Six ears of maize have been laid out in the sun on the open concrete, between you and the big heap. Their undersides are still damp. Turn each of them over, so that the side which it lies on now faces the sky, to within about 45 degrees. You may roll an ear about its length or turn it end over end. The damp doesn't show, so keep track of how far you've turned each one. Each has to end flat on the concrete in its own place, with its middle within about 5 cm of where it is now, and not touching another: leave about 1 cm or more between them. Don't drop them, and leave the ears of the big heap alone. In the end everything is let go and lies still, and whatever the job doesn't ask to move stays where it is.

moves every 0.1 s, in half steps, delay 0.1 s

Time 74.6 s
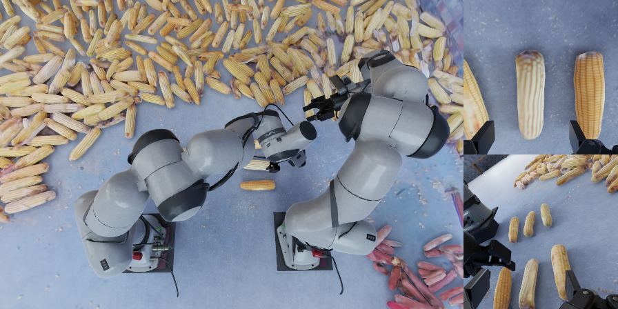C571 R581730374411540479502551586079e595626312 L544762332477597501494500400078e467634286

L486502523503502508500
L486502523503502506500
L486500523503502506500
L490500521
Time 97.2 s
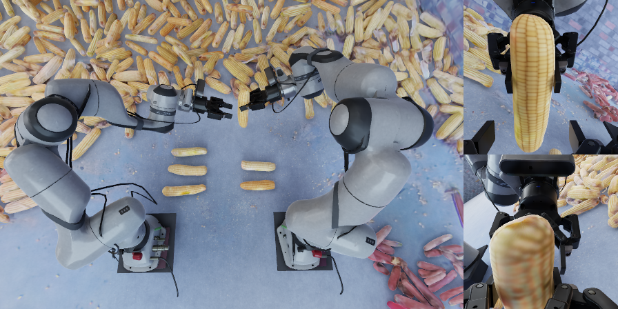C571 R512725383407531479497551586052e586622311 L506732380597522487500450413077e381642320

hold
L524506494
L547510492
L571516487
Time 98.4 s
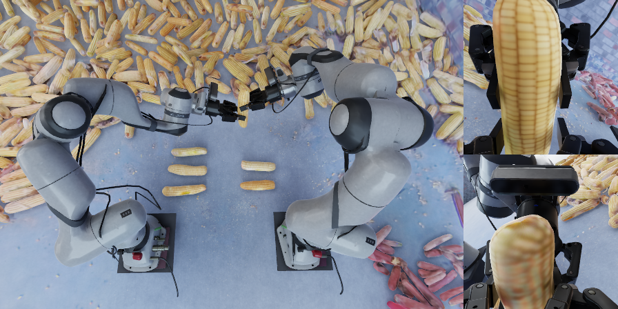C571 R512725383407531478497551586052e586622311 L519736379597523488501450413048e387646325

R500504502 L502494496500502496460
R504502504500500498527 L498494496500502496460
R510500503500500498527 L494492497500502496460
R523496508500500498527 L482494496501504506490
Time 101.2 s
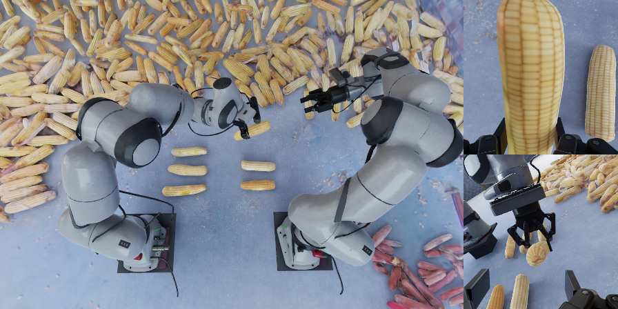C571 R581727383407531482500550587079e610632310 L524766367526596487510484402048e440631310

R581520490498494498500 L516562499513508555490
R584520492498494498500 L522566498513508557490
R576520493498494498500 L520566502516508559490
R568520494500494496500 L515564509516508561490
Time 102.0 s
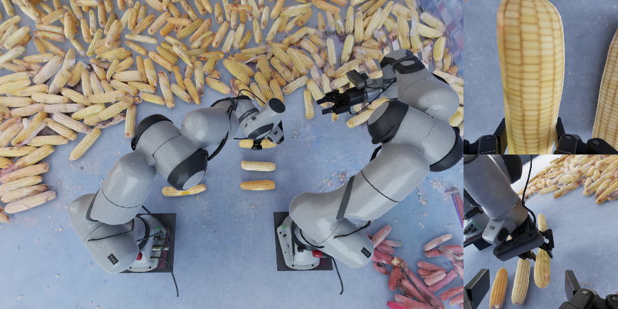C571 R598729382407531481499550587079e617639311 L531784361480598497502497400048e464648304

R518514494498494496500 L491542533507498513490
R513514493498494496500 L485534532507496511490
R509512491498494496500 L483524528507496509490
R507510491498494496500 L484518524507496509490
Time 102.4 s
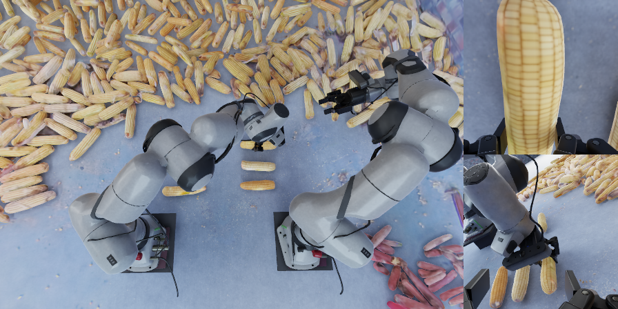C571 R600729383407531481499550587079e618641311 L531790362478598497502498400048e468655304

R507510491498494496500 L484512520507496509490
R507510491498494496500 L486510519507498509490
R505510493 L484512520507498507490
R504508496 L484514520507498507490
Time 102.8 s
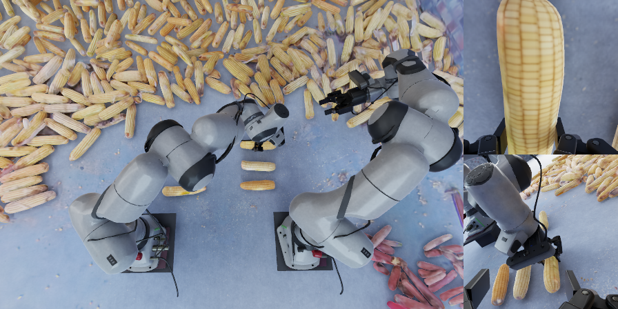C571 R600730382407532480498550587079e618641311 L531791363478597497502498400048e468656305

R502506498 L484512520507498507524
L484510520507498507524
L484508520507498507524
L484504518507498507518
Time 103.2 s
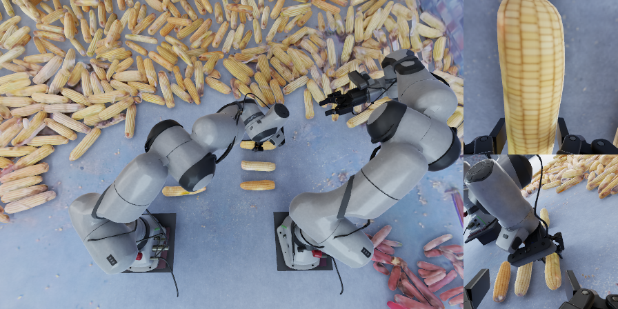C571 R601731382408532479498551586079e618642312 L531791363478597497502498400063e468656305

L492474517507498507508
L498444516507496507500
L503418516505496510500
L505400510505496510500
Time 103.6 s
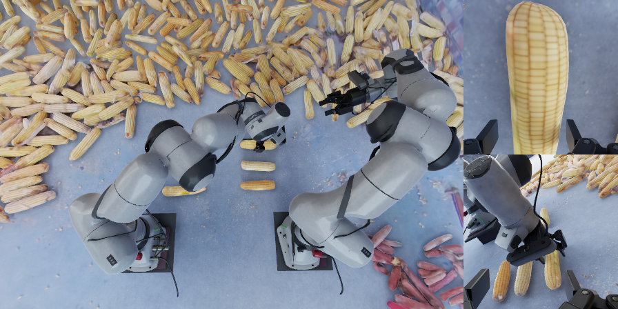C571 R601731382408532479498551586079e618642312 L534787364478598498502499400072e468655304

L509392505503496510500
L510392503503496508500
L500422500503496508500
L500426502503496508516
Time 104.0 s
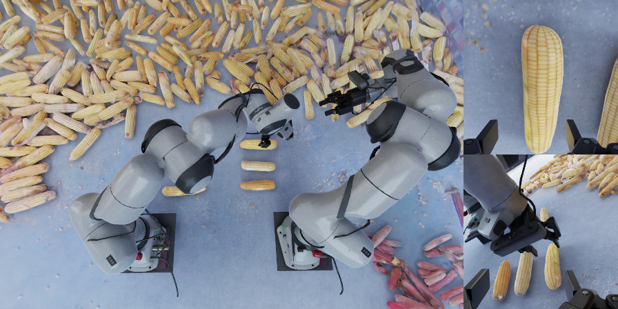C571 R601731382408532479498551586079e618642312 L539772365478598499502500400072e468651302

L498432500501496510516
L500432500501496510514
L500434502503496508500
L494450503503496508500
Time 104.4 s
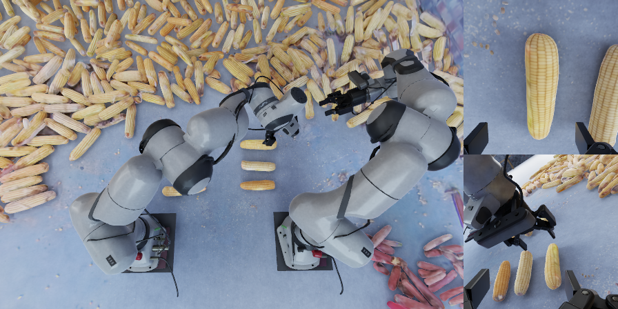C571 R601731382408532479498551586079e618642312 L542763365477597500501500400088e467649301

L490458503501494508500
L486464501501494508500
L488468503501494508500
L488470501501494506500
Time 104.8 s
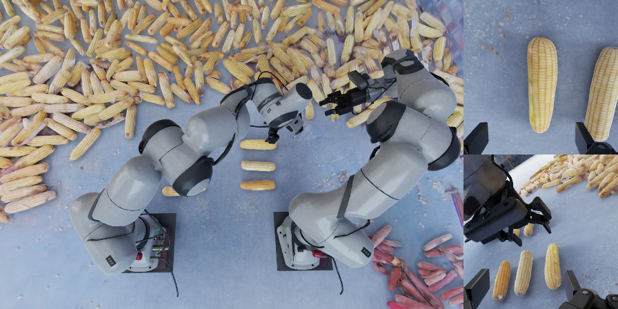C571 R601731382408532479498551586079e618642312 L544758365477597500502500400088e467648300

L488472501501496506500
L486472499501496506500
L486472499501496508500
L484472500501496508500
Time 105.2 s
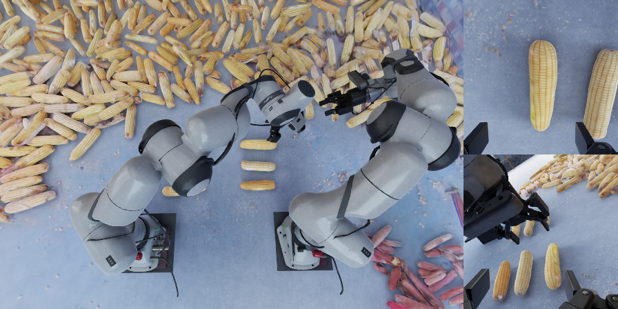C571 R601731382408532479498551586079e618642312 L545755365477597500502500400088e467648300

L484478500501494508500
L482484502501494506500
L480490502501494506500
L478492500501494506500
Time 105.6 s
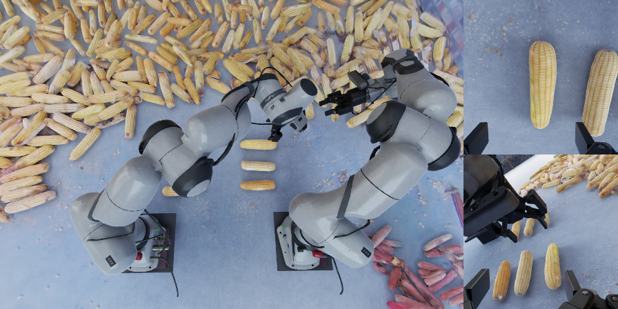C571 R601731382408532479498551586079e618642312 L546753365477597500501500400088e468647300

L478492500501494506500
L478492500501494506500
L480492502501496506500
L482494504
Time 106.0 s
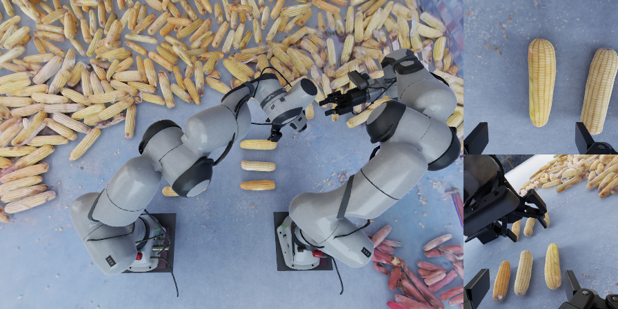C571 R601731382408532479498551586079e618642312 L544753365476597499503500400088e467647300

L488496505
L492498505
L494500503
hold
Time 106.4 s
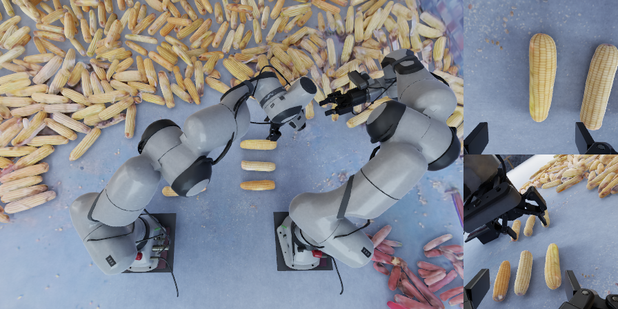C571 R601731382408532479498551586079e618642312 L543752366475597499504500400088e467647300

hold
hold
hold
hold
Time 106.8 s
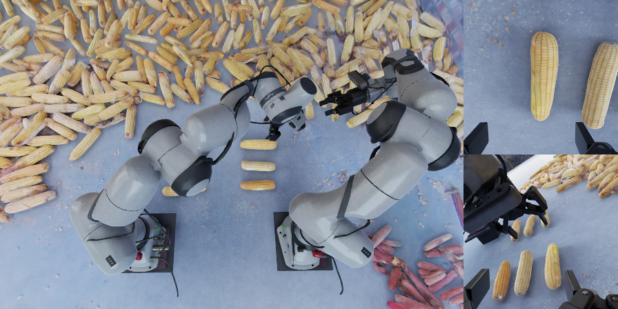C571 R601731382408532479498550586079e618642312 L543752366474597499504500400088e467647300

hold
hold
hold
hold
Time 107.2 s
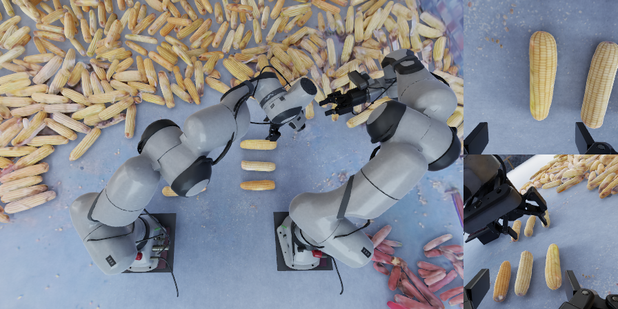C571 R601731381408532479498551586079e618642312 L542752365474597499503500400088e467647300

hold
hold
hold
hold
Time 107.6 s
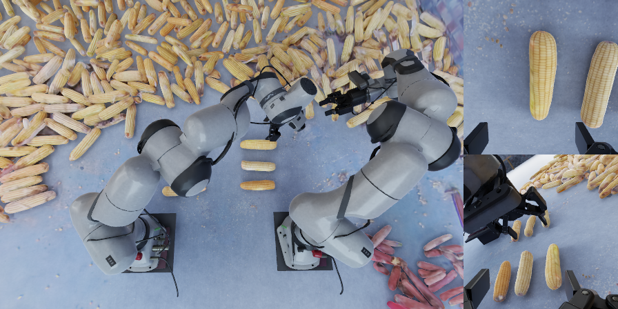C571 R601731381408532479498551586079e618642312 L542752365474597499503500400088e467646300

hold
hold
hold
hold
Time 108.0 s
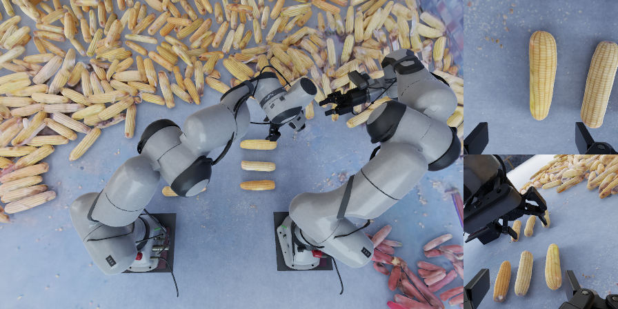C571 R601731381408532479498551586079e618642312 L542752365474597499503500400088e467646300

hold
hold
hold
hold
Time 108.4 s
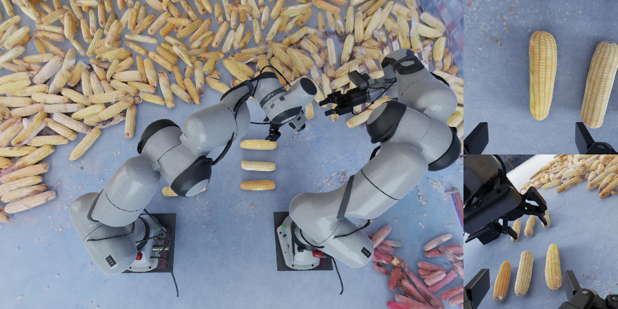C571 R601731381408532479498551586079e618642312 L542752365474597499503500400088e467646300

done
